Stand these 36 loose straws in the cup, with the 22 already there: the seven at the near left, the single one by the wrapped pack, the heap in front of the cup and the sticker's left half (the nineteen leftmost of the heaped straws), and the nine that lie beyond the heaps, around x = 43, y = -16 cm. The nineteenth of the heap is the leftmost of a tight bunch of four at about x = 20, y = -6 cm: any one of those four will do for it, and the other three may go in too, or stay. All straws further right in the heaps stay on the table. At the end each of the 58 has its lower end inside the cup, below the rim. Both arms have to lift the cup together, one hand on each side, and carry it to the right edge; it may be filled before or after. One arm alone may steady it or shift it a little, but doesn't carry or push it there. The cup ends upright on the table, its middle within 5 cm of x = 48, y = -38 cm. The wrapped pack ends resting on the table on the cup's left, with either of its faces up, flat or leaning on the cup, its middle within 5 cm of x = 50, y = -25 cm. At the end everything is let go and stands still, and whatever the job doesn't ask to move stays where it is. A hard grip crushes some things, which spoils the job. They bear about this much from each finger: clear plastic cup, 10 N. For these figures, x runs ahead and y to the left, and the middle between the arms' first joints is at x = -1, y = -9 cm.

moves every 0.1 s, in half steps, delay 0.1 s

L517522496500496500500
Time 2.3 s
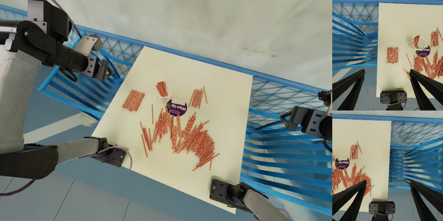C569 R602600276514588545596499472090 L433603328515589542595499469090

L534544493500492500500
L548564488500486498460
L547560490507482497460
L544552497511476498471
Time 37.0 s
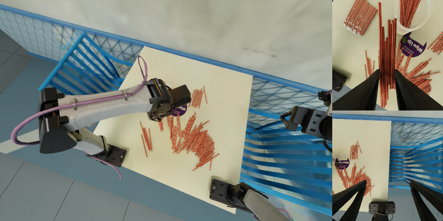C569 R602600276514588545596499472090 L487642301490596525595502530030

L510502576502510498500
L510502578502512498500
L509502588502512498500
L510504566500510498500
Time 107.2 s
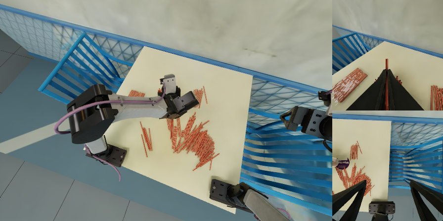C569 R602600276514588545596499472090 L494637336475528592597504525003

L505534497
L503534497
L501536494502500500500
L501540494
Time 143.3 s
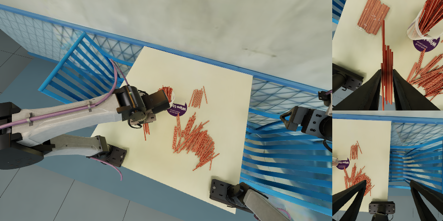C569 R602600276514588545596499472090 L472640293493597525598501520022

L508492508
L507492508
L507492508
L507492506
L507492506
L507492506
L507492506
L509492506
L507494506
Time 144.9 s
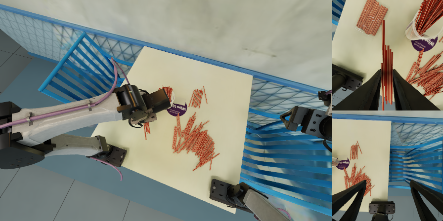C569 R602600276514588545596499472090 L472639294494597525598501519022

L520498568
L527498582
L530496576505504497500
L532496579505506495500
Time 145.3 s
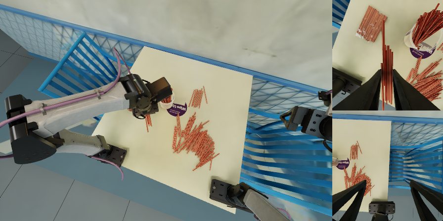C569 R602600276514588545596499472090 L474639304491597525598503522022

L533496581505506495500
L533496591505506497500
L535498594503506497500
L535500592503506497500
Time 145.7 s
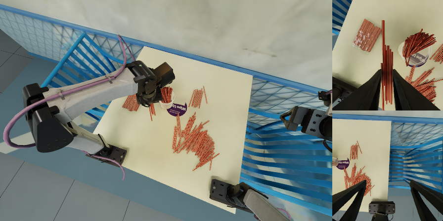C569 R602600276514588545596499472090 L478639318491596526598503522022

L536498590503506497500
L534498589503506497500
L534500589503506497500
L530500588502506498500
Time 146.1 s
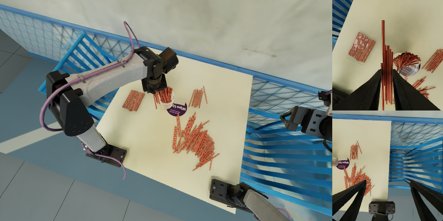C569 R602600276514588545596499472090 L482639332493596527598502522022

L520502558
L519504555
L520506560
L522504566
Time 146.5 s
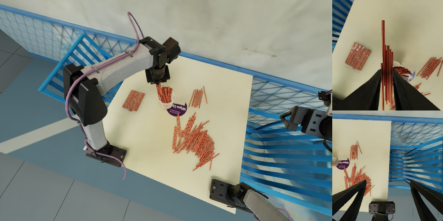C569 R602600276514588545596499472090 L486639344493596528598501520022

L520512570
L516514565500502500500
L518512557504504501500
L516510549508504502500
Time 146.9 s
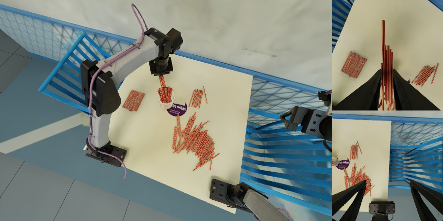C569 R602600276514588545596499472090 L489640356494595530598500521022

L512498529521502507500
L510484519535502510500
L506474510547500510500
L512454501558502508500
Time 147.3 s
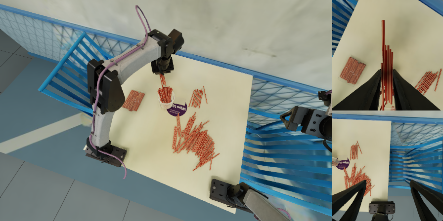C569 R602600276514588545596499472090 L488643358489593534598505519022

L518430502567500502500
L517422506572498499500
L516430503572496499500
L515440497570494499500
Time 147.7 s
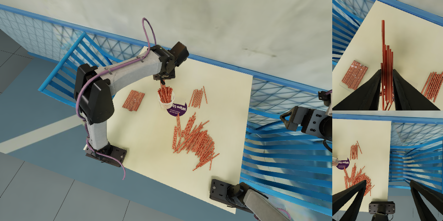C569 R602600276514588545596499472090 L490639353485582555599507515022

L516448491570494499500
L516450485572492497500
L515454479572492497500
L515454477573492495500
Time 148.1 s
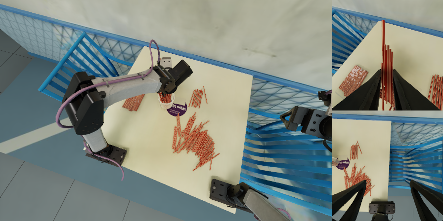C569 R602600276514588545596499472090 L491639346482562577598510514022

L517460471573492493500
L515466468571492493500
L510462482556492490500
L508462483552492489500
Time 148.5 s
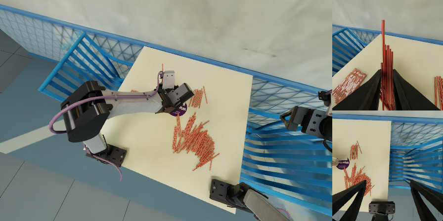C569 R602600276514588545596499472090 L494640340482541589598511515022

L507466485547492490500
L502482480542492493500
L507488477536494496500
L505488485526494493500
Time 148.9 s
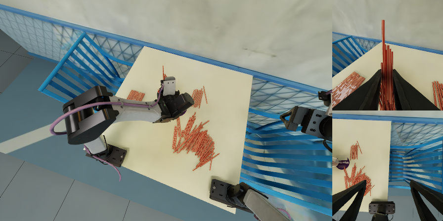C569 R602600276514588545596499472090 L495639337482524595598507517022

L501490488524494495500
L499492487522494495500
L500500484521496496500
L502502482519496498500
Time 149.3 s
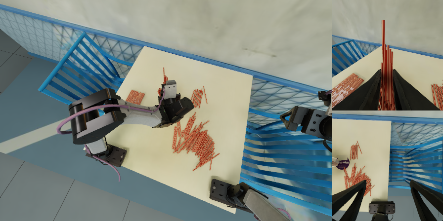C569 R602600276514588545596499472090 L495639335482515597598506518022

L502500482519496496500
L501494486518496494500
L498492489512496492500
L495490493510496492500
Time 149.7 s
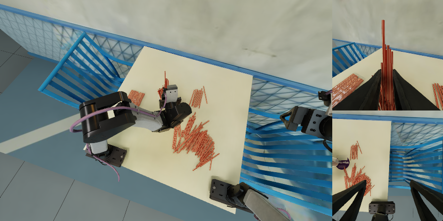C569 R602600276514588545596499472090 L496640333482508598598506518022

L495490495506498493500
L495494495505498495500
L493500494
L495500493
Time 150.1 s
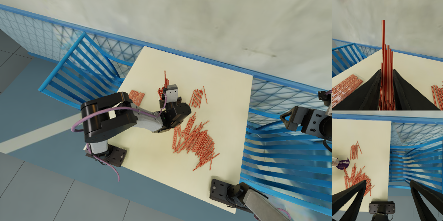C569 R602600276514588545596499472090 L496639333481507598598505518022

L493502492
L495502493
L495502493
L495502493
L495502493
L495502493
L495502493
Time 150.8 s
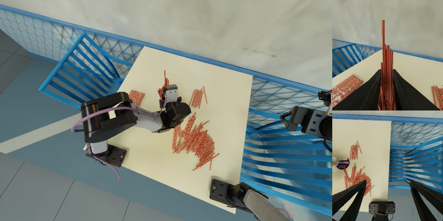C569 R602600276514588545596499472090 L496639333481507598598504519022

L497502495
L498502498
hold
hold
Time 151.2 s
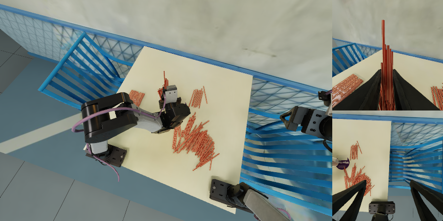C569 R602600276514588545596499472090 L496639333481506598598503519022

hold
hold
hold
hold
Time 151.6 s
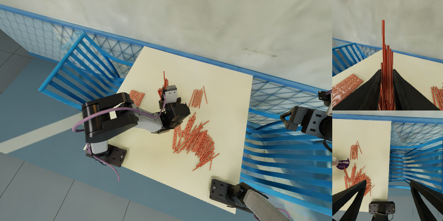C569 R602600276514588545596499472090 L496639332481506598598503519022

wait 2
L500500500500500500514
L500500500500500500510
L500500500500500500505
hold
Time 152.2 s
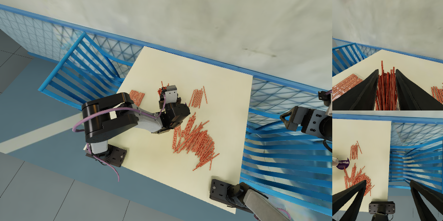C569 R602600276514588545596499472090 L496639332480506598598503519033

hold
hold
hold
hold
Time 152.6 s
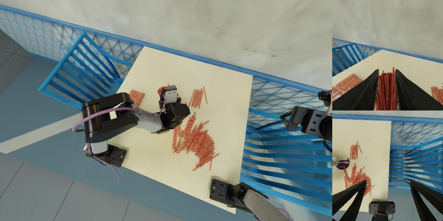C569 R602600276514588545596499472090 L496639332480506598598503519033

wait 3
R486516517498500502500 L501478488
R471532537495500503500 L501456478498504500500
R459548555493500505500 L491452474496510501500
R460558561492504507500 L480448477495514497500
R465558564492508507500 L473462484493518496500
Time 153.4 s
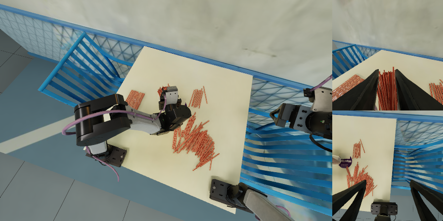C569 R596605281510590543597501476090 L495635329483507598598506517033

R481538547497508503500 L486482491492516498500
R481536549498508502500 L487492493492522498500
R474540552498508502500 L483496494490526500500
R462552561495506503500 L473496494488530499500
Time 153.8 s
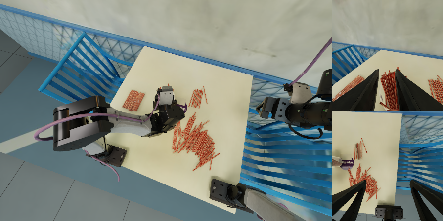C569 R591611289508592540597503475090 L491634327490510599599508509033

R473546547495506503500 L488484497491524494500
R476544546495508503500 L490484500492526492540
R473544549495508503500 L488494497491530496540
R462552559495504503500 L475500494488532499523
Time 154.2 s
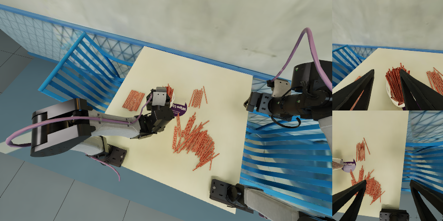C569 R585618296505593536597504474090 L486634325501516599599510498061

R473542549497504503500 L488490497493526496500
R472536551500506502500 L493488496491528494500
R470534555500506502500 L491496494490530498500
R459544565497504503500 L477502493488534499500
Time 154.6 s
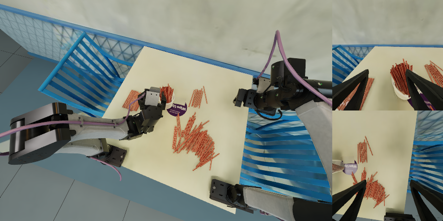C569 R578626304503595532596506474090 L481635325513521597598510485074

R470532553 L487498493490528498500
R472530553500504502500 L492498492490530500500
R467528556499504504500 L492502490489532502500
R458538569499504504500 L480506487487534503500
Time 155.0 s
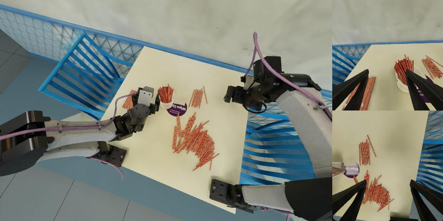C569 R574632310501596529596507474090 L477636324522526594596509475074

R468534552 L488502489489528502500
R467538548497504503500 L493504486489532502500
R464534553497504505500 L491510484487534503500
R455540566497502505500 L479512483487536503500
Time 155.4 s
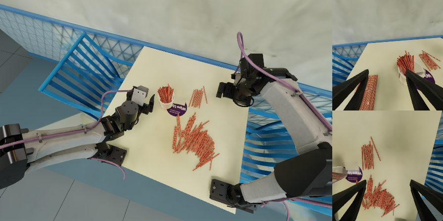C569 R568639318500596527596508473090 L472636324532531590593509464074

R463536549497502505500 L492506482489532502500
R462540545495502505500 L496508479489536502500
R461540547494502507500 L495512478487538503500
R452548559494500507500 L484510478487540503500
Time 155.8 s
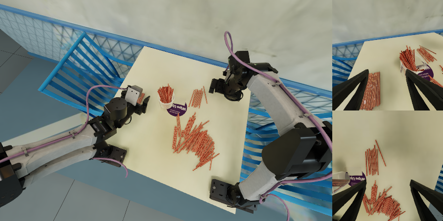C569 R563645327498597525596509473090 L467638323540536584589508454074

R461544539492500507500 L495504478490534500500
R460550532490500506500 L500506471490538500500
R460550534490502506500 L499508469487542501500
R455556545490502506500 L488504473487542501500
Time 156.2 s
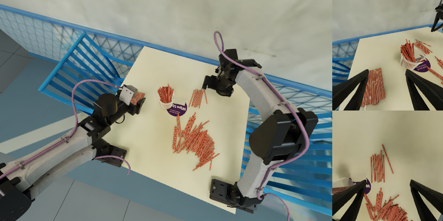C569 R556652336495597524596512473090 L461640322549543576582507444074

R465550527489502506500 L499496475492536498500
R476556509487500503500 L508486473495540497500
R484552500489502502500 L507474477499542494500
R485552503491502502500 L497468485499538494500
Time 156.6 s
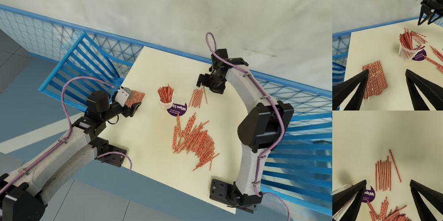C569 R552658341493597522595513472090 L457645320555550567576503435074

R485552505493500503500 L501468486501536494500
R484542509 L512470482501534494500
R488534508 L512472482503530495500
R489530506 L509470488506526493500
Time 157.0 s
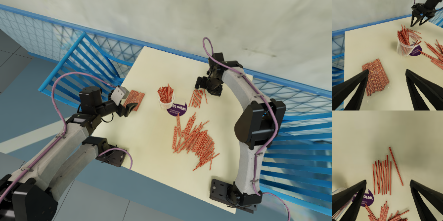C569 R551665341492598518595513472090 L454645318562553558568500427074

R491530504 L506468491506522493500
R492538500 L506466493506522493500
R491544494 L506466493506520493500
R492550490494500501500 L503468495506520493500
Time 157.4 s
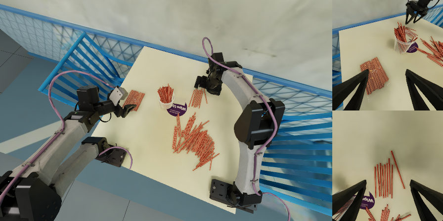C569 R551665343492597521595514472090 L453645317565554553564499423074

R492546488492500500500 L505470495506518493500
R492538490494500501500 L509468496508514493500
R493528492 L513466497508512493500
R493526492 L513464499508510492500
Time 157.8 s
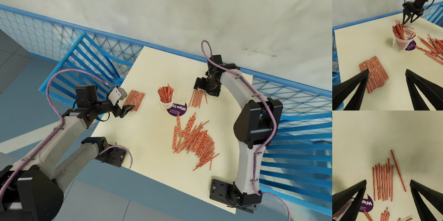C569 R551668343492597521595514472090 L452646317567555550561498421074

R494524490494500499500 L510464500510508492500
R494524490494500499500 L510462502510508492500
R494524490494500499500 L510464502508506492500
R494524490494500499500 L510464502508506492500
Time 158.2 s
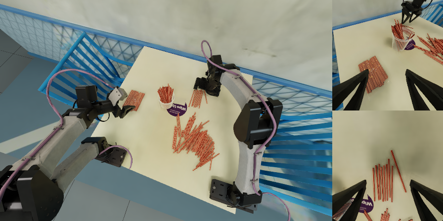C569 R551668343492597521595514472090 L452646316567555549560498420074

R496524491494500499500 L509464504508506492500
R496524489492500498500 L509462504510506492500
R496524489494500499500 L509462504510506492500
R498522491494500499500 L509462504510506492500
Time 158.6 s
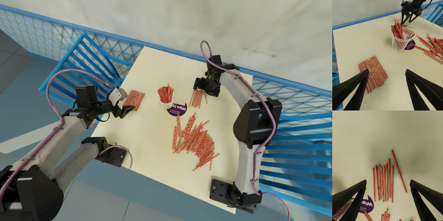C569 R550669343492597521595514472090 L452646316567556549560498420074

R500518492 L509462504510506492500
R500516492 L509462504510506492500
R500516492 L507468504508504492500
R499516494 L506480501503504495500
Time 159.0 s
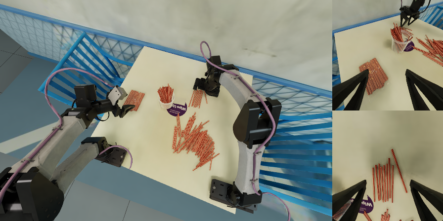C569 R550669343492598521595514472090 L453643317569553549559499419074

R497516493 L504492499
R500516492
R497516493
R499516494
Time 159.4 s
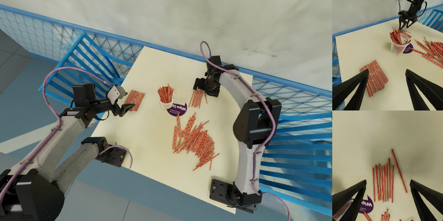C569 R550669343492598521595514472090 L453641317570551549558499418074

R499516494
R500516492
R497516493
R497516493
R500516492
R500516492
R500522492494500499500
R498528489492500498500
R498530489492500498500
R499534487490500498500
R499534487490500498500
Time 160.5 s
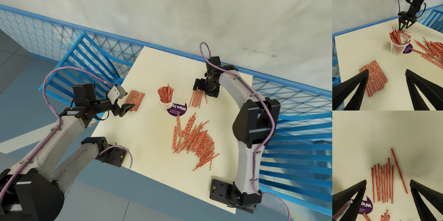C569 R550671342492598519595513472090 L453641317571551549558499418074

R500530490492500498500
R498528489492500498500
R500528490492500498500
R500528490492500498500
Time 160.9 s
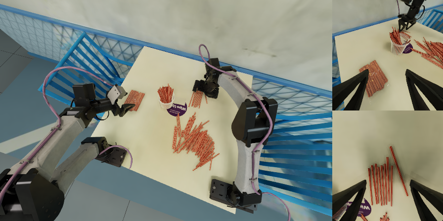C569 R550673342492598517595512472090 L453641317571551549558499418074

R501530488492500498500
R501530488492500498500
R501528488492500498500
R499532487492500498500
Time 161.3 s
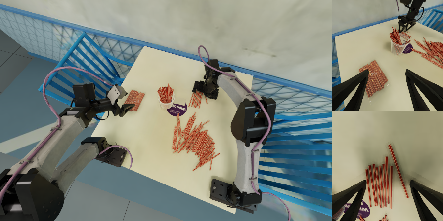C569 R550675341492598516595512471090 L453641317571551549558499418074

R499536485490500498500
R500500500500500500500
hold
R500500500
hold
R497508495496500499500
R496518491494500499500
R489518494494500499500
R480516496494500499500
R474516496
R472516498494500499500
R480520496491500494500
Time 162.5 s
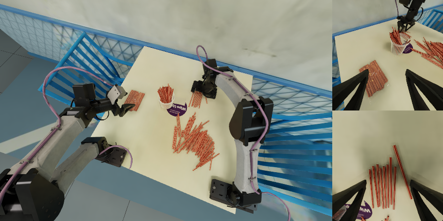C569 R547675342493598517595512472090 L453641317571551549558499418074

R489524495490500488500
R498528491489502483500
R501532486488502481500
R503534484488502481500
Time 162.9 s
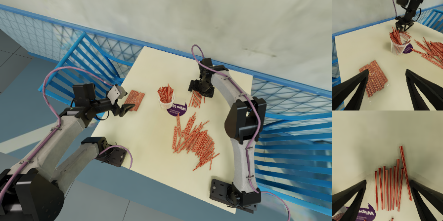C569 R545676344498599516596507472090 L453641317571551549558499418074

R503536486488500479500
R503532484489500485495
R503532484490500490495
R505528485489502494494
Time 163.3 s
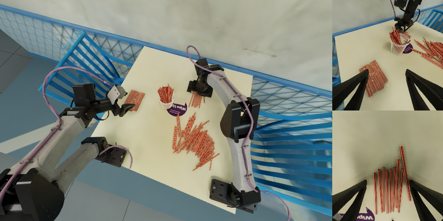C569 R545676344505599515596500472086 L453641317571551549558499418074

R503528486491502496494
R503528486491500496494
R503528484491500496494
R503528484491500496494
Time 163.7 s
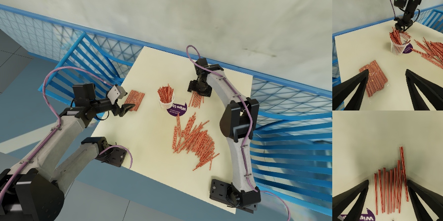C569 R545676344505599515596500472078 L453641317571551549558499418074

R503528484491500496494
R503528484491500496494
R503528484491500496494
R503528484491500496494
